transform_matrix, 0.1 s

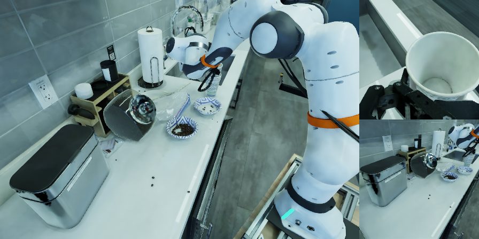R 630 -301 160, -13 -81 -57, -99 15 1, 83. Camera 52 538 650, 54 -54 -64, -71 -71 0
matrix: -0.076 -0.989 -0.127 0.630 -0.566 0.147 -0.811 -0.301 0.821 0.010 -0.571 0.160; gripper: 0.083

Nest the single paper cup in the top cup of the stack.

matrix: -0.076 -0.991 -0.108 0.630 -0.581 0.132 -0.803 -0.302 0.810 0.002 -0.586 0.149
